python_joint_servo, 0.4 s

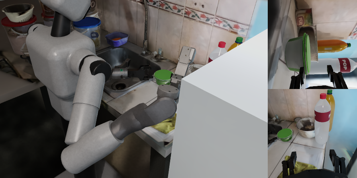R joints -49 30 91 -123 50 46 68, 252 -442 467, 90 35 -27, 36 -93 -2, 72. L joints -17 28 58 -106 -119 -23 3, 465 -69 232, 82 -58 -5, 4 -3 100, 50. Camera -392 -858 949, 55 60 -58, 74 -67 0
right.servo_j([-0.856, 0.517, 1.588, -2.140, 0.875, 0.796, 1.189])
right.gripper.move(0.072)
left.servo_j([-0.303, 0.484, 1.019, -1.842, -2.082, -0.403, 0.055])
left.gripper.move(0.050)

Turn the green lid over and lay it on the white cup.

left.servo_j([-0.247, 0.646, 0.982, -2.145, -2.073, -0.492, 0.180])
left.gripper.move(0.072)
